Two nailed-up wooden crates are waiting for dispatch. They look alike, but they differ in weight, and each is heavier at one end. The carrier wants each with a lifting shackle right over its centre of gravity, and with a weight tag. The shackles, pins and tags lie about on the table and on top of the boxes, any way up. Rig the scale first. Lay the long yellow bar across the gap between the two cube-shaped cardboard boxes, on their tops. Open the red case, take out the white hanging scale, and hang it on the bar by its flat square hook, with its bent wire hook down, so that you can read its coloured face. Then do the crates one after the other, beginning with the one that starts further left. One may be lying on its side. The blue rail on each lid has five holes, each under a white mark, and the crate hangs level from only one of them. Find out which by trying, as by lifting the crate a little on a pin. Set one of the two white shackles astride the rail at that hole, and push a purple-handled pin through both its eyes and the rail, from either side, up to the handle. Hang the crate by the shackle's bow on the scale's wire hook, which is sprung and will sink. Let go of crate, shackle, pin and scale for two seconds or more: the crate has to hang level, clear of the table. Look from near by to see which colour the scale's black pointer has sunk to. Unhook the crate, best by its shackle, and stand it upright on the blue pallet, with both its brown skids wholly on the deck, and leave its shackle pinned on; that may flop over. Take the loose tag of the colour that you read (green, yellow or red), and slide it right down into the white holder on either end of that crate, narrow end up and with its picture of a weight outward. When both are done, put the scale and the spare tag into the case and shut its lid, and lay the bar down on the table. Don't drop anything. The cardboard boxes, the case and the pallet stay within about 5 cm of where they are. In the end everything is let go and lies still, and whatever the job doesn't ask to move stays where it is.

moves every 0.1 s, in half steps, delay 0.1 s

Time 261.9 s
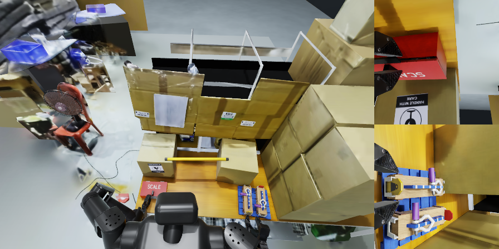C550 R605800310515557581598500481046e599692216 L435815346516543589508410542023e380727317

L502516487e494516481
L495498474
L495488462
L494492469
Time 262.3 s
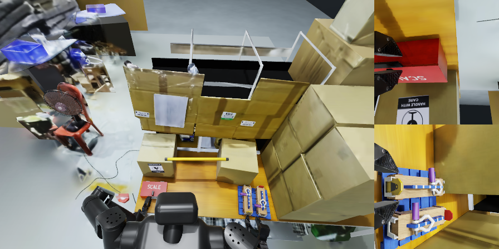C550 R605800310515557581598500481046e599692216 L435816343516541590508409540023e380730314

L493476463e471496463
L492454455e459490451
L491472461
L495492483
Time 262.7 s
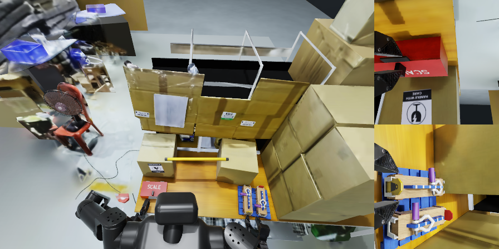C550 R605800310515557581598500481046e599692216 L434810337516542590508409541023e376730308

hold
hold
hold
hold
L538474518486502488511
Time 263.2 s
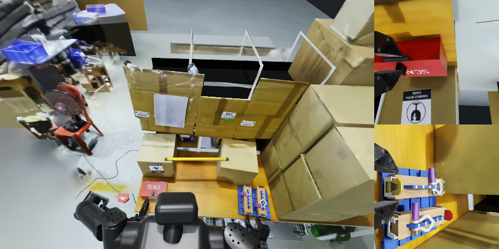C550 R605800310515557581598500481046e599692216 L433809336516542589508409541023e374728308

L574448539474504478511
L593418566475504472509
L590412571477504472500
L591408575479504473500
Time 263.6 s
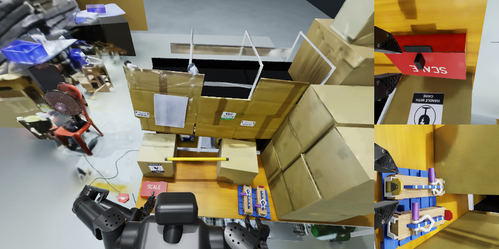C550 R605800310515557581598500481046e599692216 L445803339523555580499418557033e373721313

L589410575477506476500
L590408579479506475500
L586406580481506475500
L588408580482508477500
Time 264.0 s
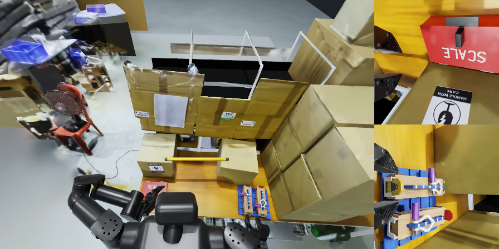C550 R605800310515557581598500481046e599692216 L465787352538567564488436575034e373705320

L584410582480508479500
L588412584480508479500
L588416582478510480500
L588422580476512482500
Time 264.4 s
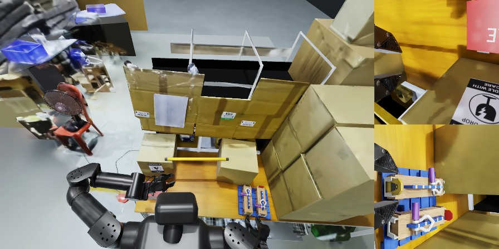C550 R605800310515557581598500481046e599692216 L482773364552572547485454587034e376694325

L588424582475512484500
L594430581473512485500
L596436580473514485500
L593450577469516487500
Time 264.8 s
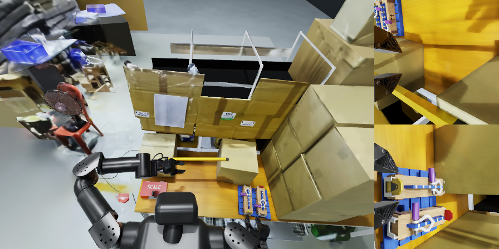C550 R605800310515557581598500481046e599692216 L499760378563573526490475596034e386688334

L589462575470516489500
L579476565474512491500e596510548
L568488551476510492500e590516539
L541498525485506497500
